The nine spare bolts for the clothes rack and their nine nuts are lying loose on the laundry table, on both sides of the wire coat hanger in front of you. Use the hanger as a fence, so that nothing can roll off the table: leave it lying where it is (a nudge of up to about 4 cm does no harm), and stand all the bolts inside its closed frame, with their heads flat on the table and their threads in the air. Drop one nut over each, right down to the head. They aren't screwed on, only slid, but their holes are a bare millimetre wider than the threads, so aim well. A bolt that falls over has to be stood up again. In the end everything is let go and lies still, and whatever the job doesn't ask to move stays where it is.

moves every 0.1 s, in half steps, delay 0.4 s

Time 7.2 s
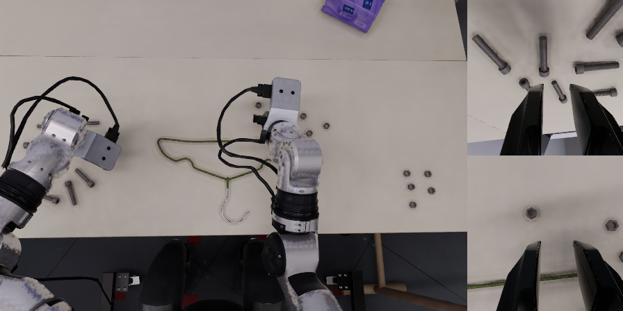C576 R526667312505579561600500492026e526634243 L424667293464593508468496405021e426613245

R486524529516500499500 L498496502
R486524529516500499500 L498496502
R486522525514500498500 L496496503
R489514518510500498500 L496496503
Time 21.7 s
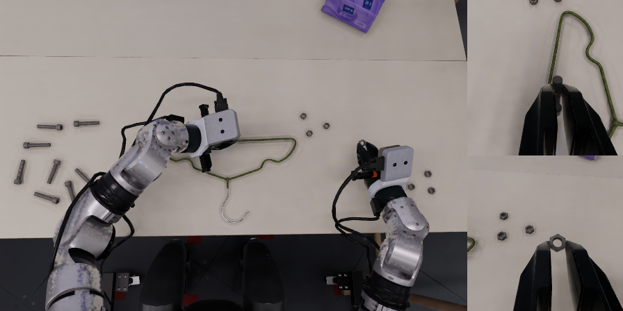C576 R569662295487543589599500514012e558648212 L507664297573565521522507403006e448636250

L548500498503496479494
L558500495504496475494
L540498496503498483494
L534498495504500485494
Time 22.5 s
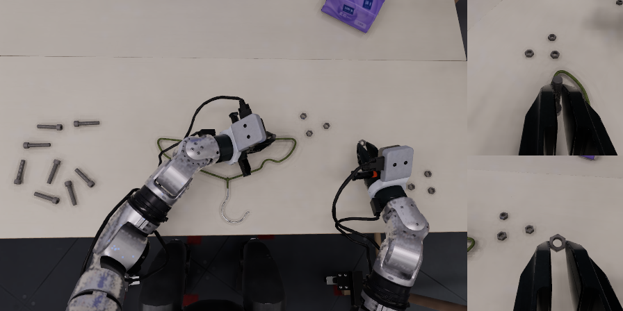C576 R569662295487543589599500514012e558648212 L525665298586542530532501405006e459643246

L525500492503502491494
L525502490503502491494
L527504490503502491494
L523502490503504493494
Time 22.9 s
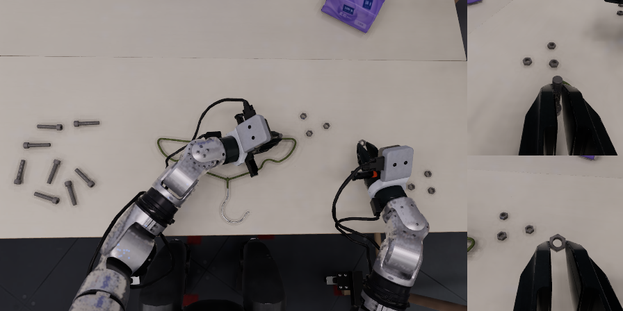C576 R569662295487543589599500514012e558648212 L528666299587537532534499406006e462644246

L518500489503504495494
L515494490504504497494
L516490489504504497494
L516492489504504497494
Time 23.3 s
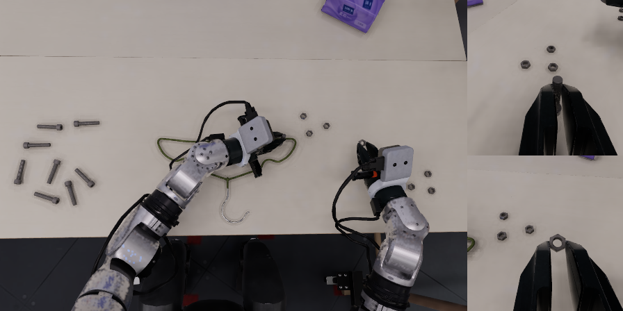C576 R569662295487543589599500514012e558648212 L530667299588534533536498407006e464644245

L514492488502506498494
L516492487502506498494
L516492487502506498494
L516492489504504497494
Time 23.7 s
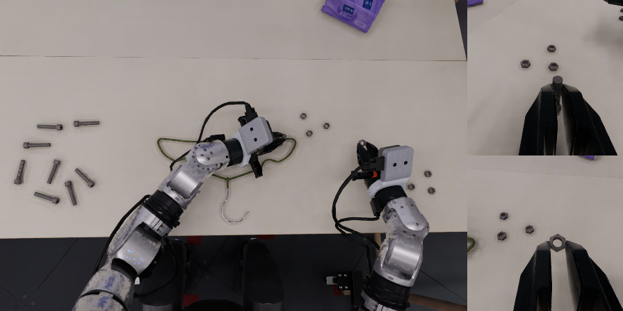C576 R569662295487543589599500514012e558648212 L530668299588534533536498407006e464645245

L516492489504504497494
L516492489504506497494
L516492487502506498494
L516492487502506498494
L516490489504504497494
L516490489504506497494
L516488489504506497494
L516490487504506497494
L516488489504506497494
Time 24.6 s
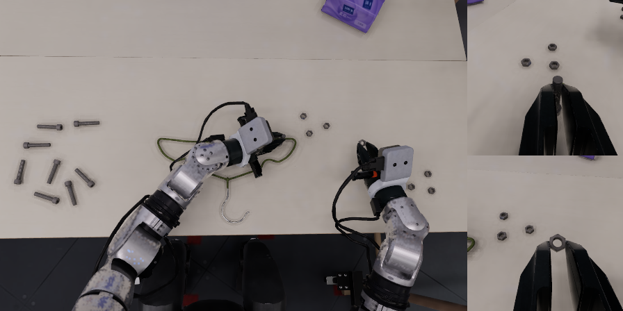C576 R569662295487543589599500514012e558648212 L530668299588534533536498407006e464645245

L518488487503506495494
L518488487503506495494
L516488489504504497494
L516490489504504497494
L516490489504504497494
L516492487504506497494
L516492487502506498494
L516492487502506498494
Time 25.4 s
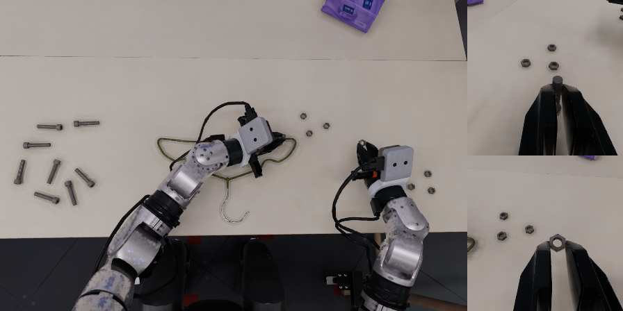C576 R569662295487543589599500514012e558648212 L530668299588534533536498407007e464645245

L520496485
L523498482504504497494
L527502479504504497494
L527502479504506497494
L523500482502506498494
L518498485502506498494
L518494485502506498494
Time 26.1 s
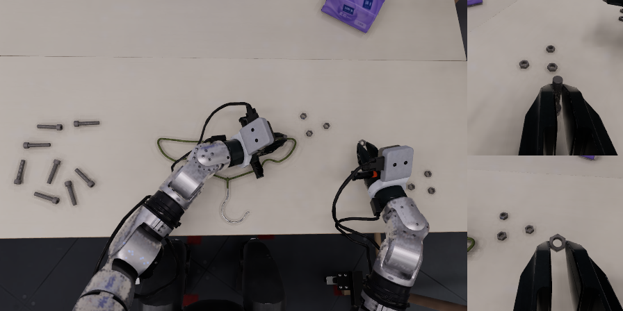C576 R569662295487543589599500514012e558648212 L531668299588533533536498407007e465645245

L518492487504506497494
L518492487504506497494
L518492487504506497494
L518492485504506497494
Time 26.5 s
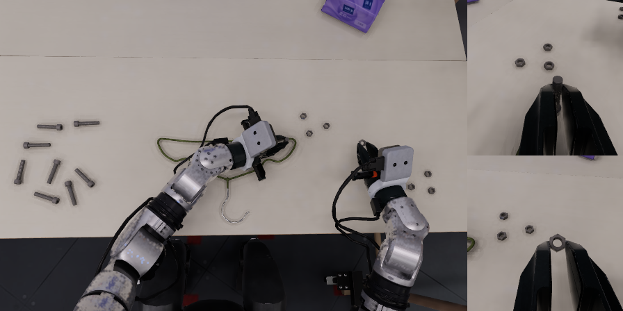C576 R569662295487543589599500514012e558648212 L532669298588534533536498407007e465645244

L518492485504506497494
L518490485504506497494
L518492485502506498494
L518490485502506498494
L518492485502506498494
L518492487504506497494
L518492487504506497494
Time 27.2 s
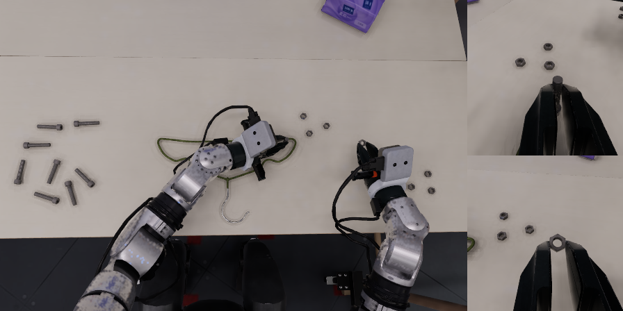C576 R569662295487543589599500514012e558648212 L532670298588533533536498407007e465645244

L518492487504506497494
L518490487504506497494
L518490487504506497494
L518490487504506497494
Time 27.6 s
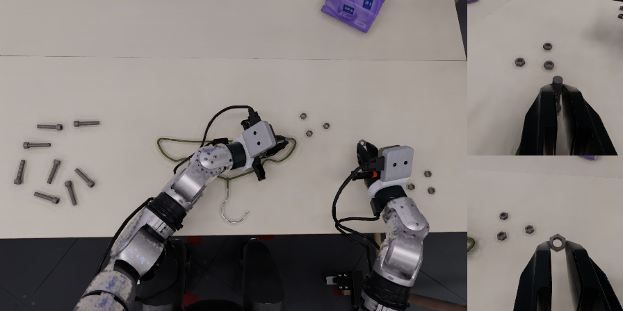C576 R569662295487543589599500514012e558648212 L532670298588534533536497407007e465645244

L518490487504506497494
L518490487504506497494
L514492488
L509492492
L506496497
hold
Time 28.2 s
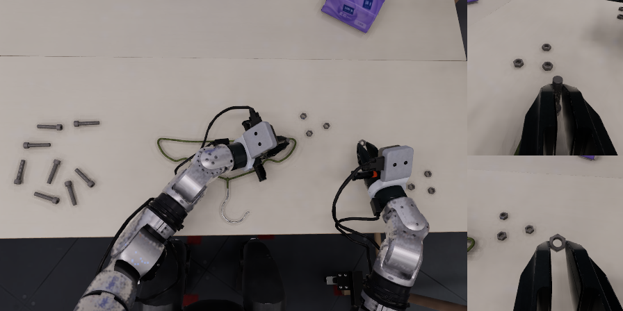C576 R569662295487543589599500514012e558648212 L532670297588533533536498407007e466645244

L500504500
L496508503
L494512503
L493512505
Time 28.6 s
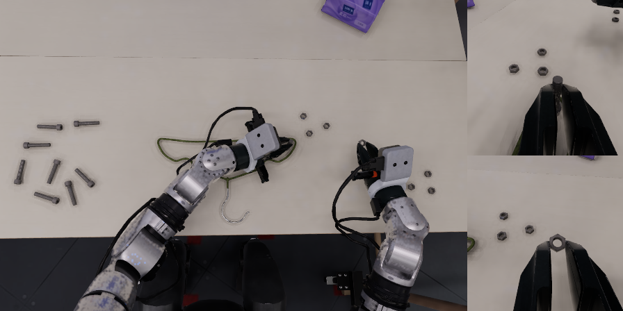C576 R569662295487543589599500514012e558648212 L534668297589532532534499406007e466645244

L493510507
L493510507
L495506505
L496506503
